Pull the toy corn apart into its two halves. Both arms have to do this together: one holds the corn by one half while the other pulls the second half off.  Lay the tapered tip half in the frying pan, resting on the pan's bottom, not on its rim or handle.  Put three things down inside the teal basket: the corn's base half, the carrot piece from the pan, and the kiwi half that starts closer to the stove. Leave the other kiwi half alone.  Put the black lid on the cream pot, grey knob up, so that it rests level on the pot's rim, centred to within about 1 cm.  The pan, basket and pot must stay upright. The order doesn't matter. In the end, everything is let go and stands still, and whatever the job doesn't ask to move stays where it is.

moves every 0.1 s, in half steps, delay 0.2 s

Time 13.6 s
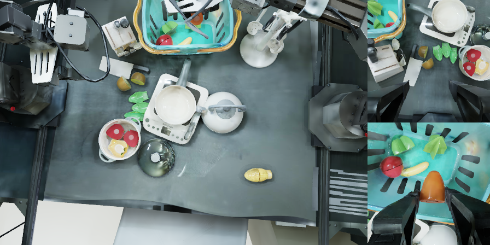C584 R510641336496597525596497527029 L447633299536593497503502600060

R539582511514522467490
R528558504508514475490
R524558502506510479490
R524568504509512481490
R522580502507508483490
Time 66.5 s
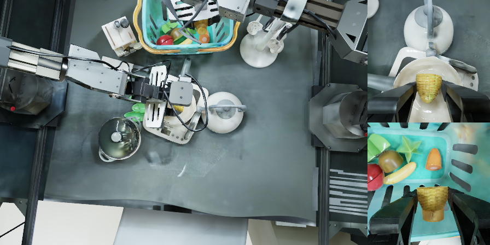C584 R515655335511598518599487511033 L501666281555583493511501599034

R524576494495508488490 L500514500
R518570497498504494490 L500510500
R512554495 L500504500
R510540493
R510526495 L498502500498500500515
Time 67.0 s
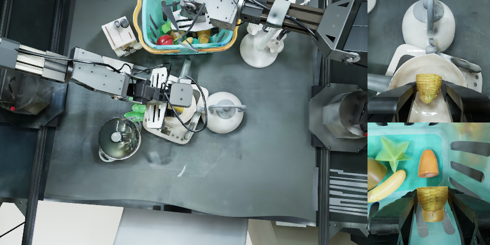C584 R518669335518597515598481504033 L501669281555583493511501599034

R510520493 L498502500498500500515
R510514495 L496486500500500500512
R510510495 L494474502
R512508493498500494514 L486446503
R510508493498500496511 L482424503
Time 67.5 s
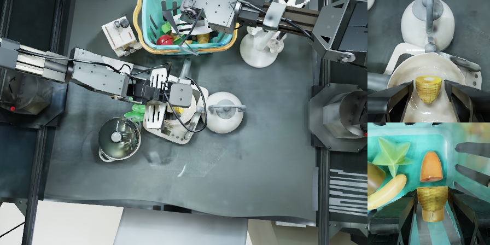C584 R518673335518597515598481504033 L500669280554584492511502599047

R510506495498500496508 L486434501
R508490495 L488428501
R508478493 L486418501
R504470496 L488416501
R502436494 L488414501500502494500
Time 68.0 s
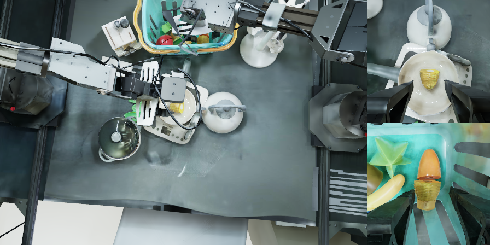C584 R519673335520597514598480503043 L495659281553585493510502599047

R502402494 L488414501
R499386490 L492430499
R497396488 L498452498
R497414488 L502464498
R497432490 L504470500
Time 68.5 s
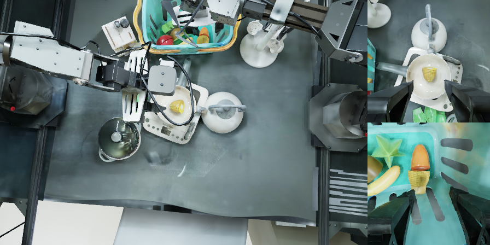C584 R520660335522597513597478503043 L491645282553584493510502599047

R499442486 L506476500
R499446488 L508480497
R497450486502496504500 L510480497
R497456486502496504500 L508480497
R495460486 L508482499
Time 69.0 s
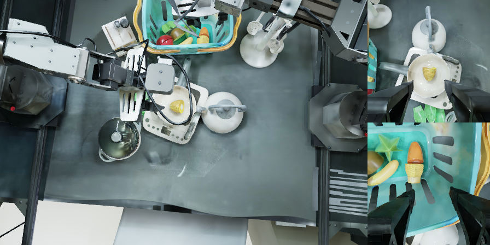C584 R520651335522597513597478502043 L491643282553584493510502599047

R495462486 L508482499
R497462488 L508484497
R497462488 L508482497
R497464486 L508482497
R497468486 L508482497
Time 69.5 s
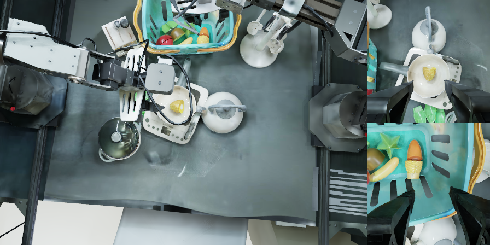C584 R520647334522597513597478502043 L491643282553584493511502599047

R497474488 L508484497
R499476490 L508484499
R499478490 L508482497
R497478490 L508482497
R497478490 L508482497
R499480490 L508482497
R499480490 L508482499
R497480490 L508484499
R499480490 L506486498
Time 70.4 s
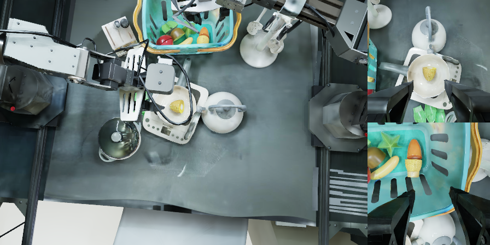C584 R520645334522597514598478502043 L491643282553584493511502599047

R499480490 L506486498
R499480490 L506486498
R499480490 L506486500
R499480490 L504488500
R499486490 L504488500
R501492492 L504488498
R502498496 L504488498
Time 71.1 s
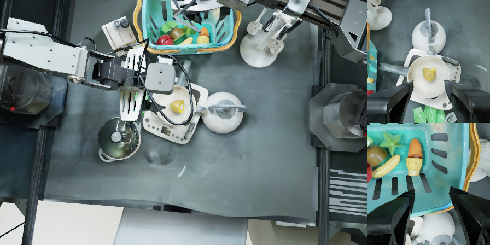C584 R519643333520597514598479503043 L491642282554584493511502599047

L504490500
L504490500
L506488500
L504490498
L504490498
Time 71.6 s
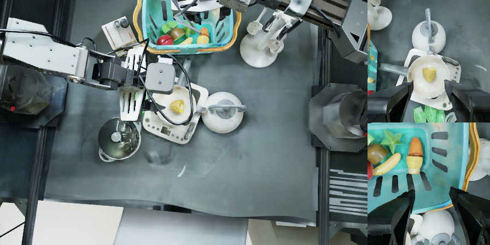C584 R519642333520597515598480503043 L491642282554584493511502599047

L504490500
L506488500
L504488500
L504490498
L504490498
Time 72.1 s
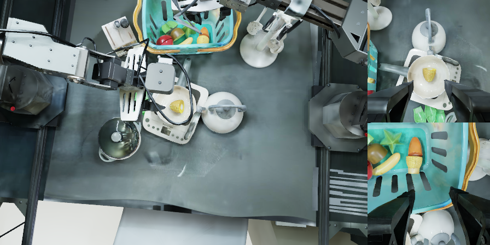C584 R519642332520597515598479503043 L491642282554584493511502599047

L504490500
L504490500
L504490500
L504490498
L504490498
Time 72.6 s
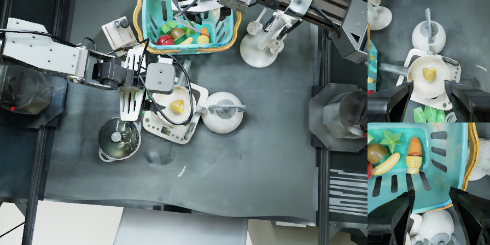C584 R519642332520597515598479503043 L491642282554584493511502599047

L504490498
L504488500
L504490500
done
